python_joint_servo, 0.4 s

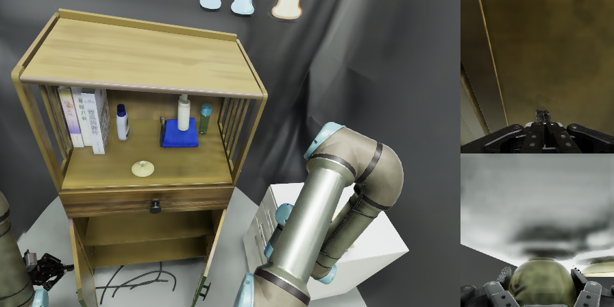R joints 51 -21 122 -236 -142 39, 341 -681 -112, -16 -88 -45, 98 -17 0, 73. L joints 98 0 110 -216 -142 -110, 438 292 -324, 28 -76 -59, -94 -35 1, 0. Camera -2 2 711, 67 -28 -68, -19 -96 20
right.servo_j([0.885, -0.359, 2.135, -4.119, -2.474, 0.687])
right.gripper.move(0.073)
left.servo_j([1.714, -0.004, 1.916, -3.774, -2.483, -1.922])
left.gripper.move(0.000)

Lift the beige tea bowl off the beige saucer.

right.servo_j([0.885, -0.344, 2.125, -4.124, -2.474, 0.687])
right.gripper.move(0.032)
